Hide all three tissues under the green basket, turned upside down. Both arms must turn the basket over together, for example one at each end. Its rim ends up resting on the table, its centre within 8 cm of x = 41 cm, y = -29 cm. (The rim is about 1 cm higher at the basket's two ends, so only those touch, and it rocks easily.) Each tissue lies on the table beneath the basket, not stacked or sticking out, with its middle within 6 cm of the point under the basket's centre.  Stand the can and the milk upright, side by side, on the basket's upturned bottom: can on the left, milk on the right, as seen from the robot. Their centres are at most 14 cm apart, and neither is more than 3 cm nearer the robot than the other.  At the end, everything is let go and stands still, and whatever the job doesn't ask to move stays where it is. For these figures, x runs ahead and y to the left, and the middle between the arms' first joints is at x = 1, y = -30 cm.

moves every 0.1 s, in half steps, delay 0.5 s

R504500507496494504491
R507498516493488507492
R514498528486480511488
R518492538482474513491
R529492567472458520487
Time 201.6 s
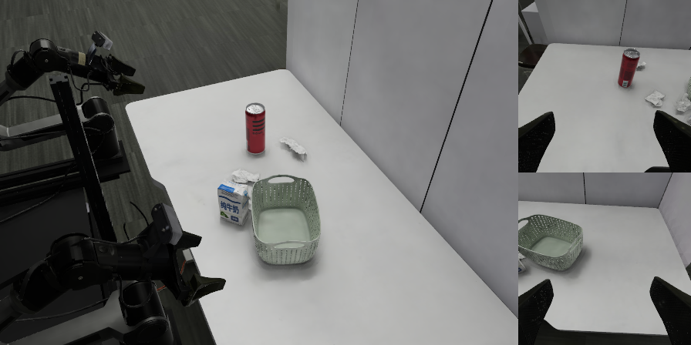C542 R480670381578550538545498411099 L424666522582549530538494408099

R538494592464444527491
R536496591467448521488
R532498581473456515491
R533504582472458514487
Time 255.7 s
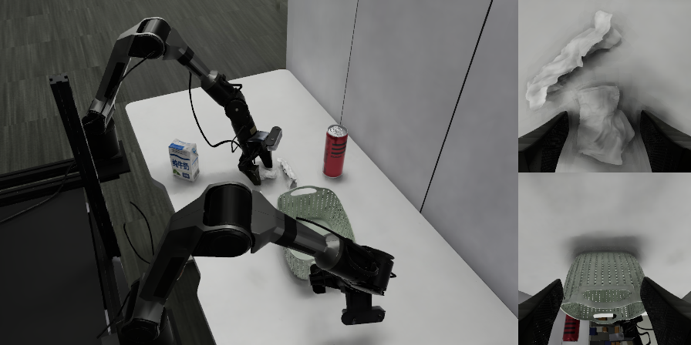C542 R540708398492583556401501484079 L504728499531594484456500410071

L496410487500504500500
L480404455504514504500
L462408419508524511500
L447422398511530517495
L440432394513532518495
L448458413513526516495
L459482430511520511500
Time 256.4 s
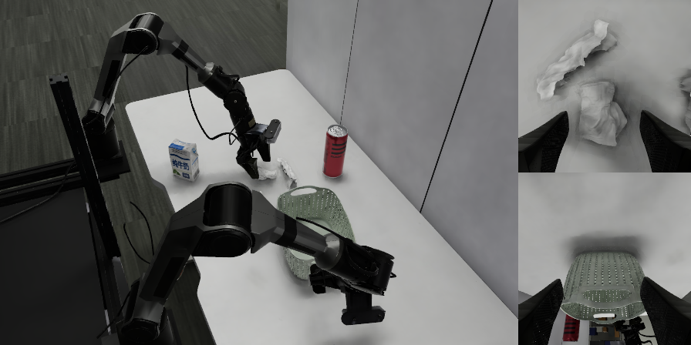C542 R540708398492583556401501484079 L502718498529594484455498411071

L479504459507510504500
L494520480504504501500
L501518493
L503510497
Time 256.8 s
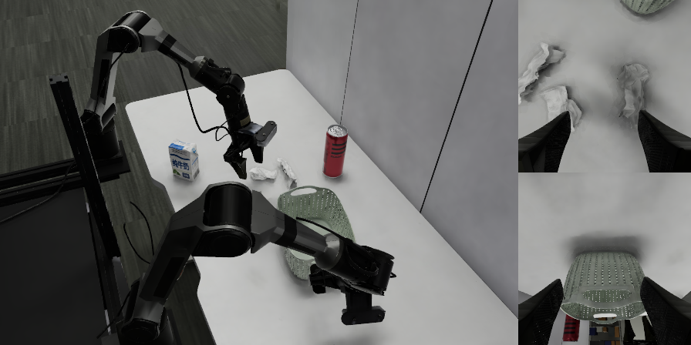C542 R540708398492583556401501484079 L493709481516598485440498420066

hold
hold
hold
hold
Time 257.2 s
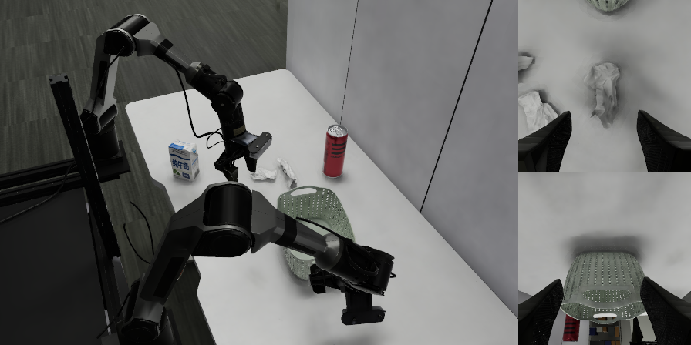C542 R540708398492583556401501484079 L491710476512598487437498423065

hold
hold
hold
L503514497
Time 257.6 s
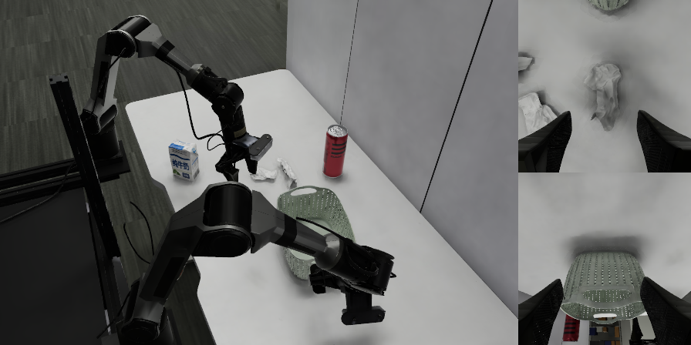C542 R540708398492583556401501484079 L491711476513598487437498422065

L506528494
L507546490
L509558489
L507564490
L506566492
L504556496
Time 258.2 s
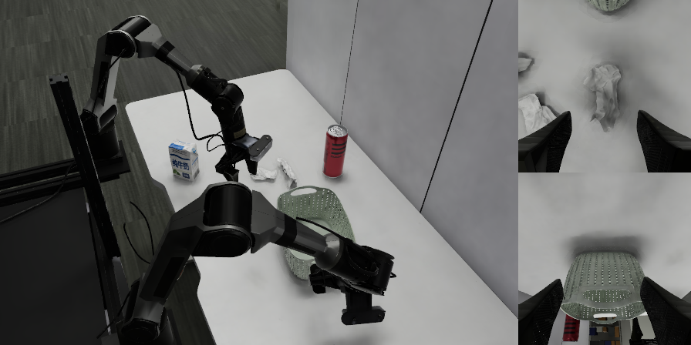C542 R540708398492583556401501484079 L491712475513598487437499423065

L503548497
L501536499
L501526499
L500516500500500500460
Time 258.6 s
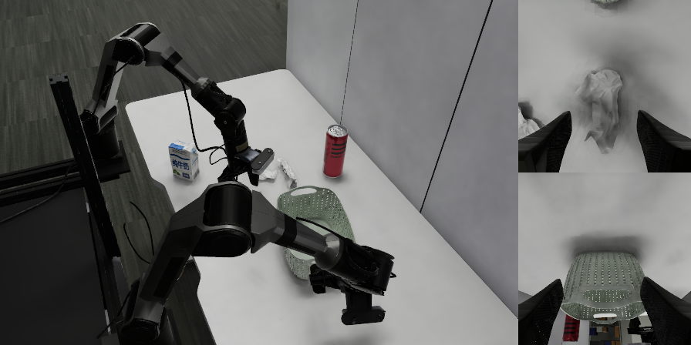C542 R540708398492583556401501484079 L492722474513598488437499423065

L500512500500500500460
L499512504500500500460
L497510506501500501468
L497510506501500501473
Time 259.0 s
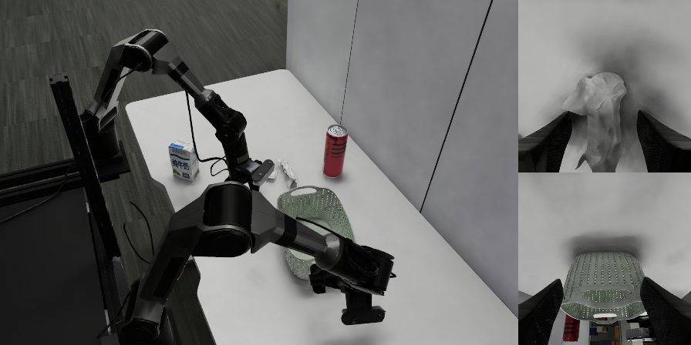C542 R540708398492583556401501484079 L492728473513598488437499423065

L494510506501500504475
L496510507501500504475
L496510507500500503475
L496510507
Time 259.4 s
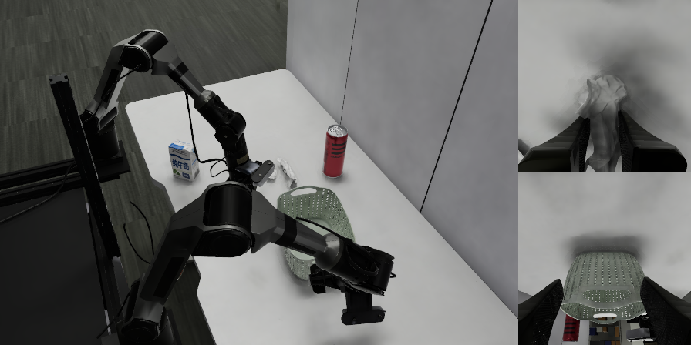C542 R540708398492583556401501484079 L493728472515598487436499423027

L494510506
L494510506
L494510506
L494510506
L494510506
L494510506
L494510506
L496494507
L496480507
L499452507
L504426510501498501490
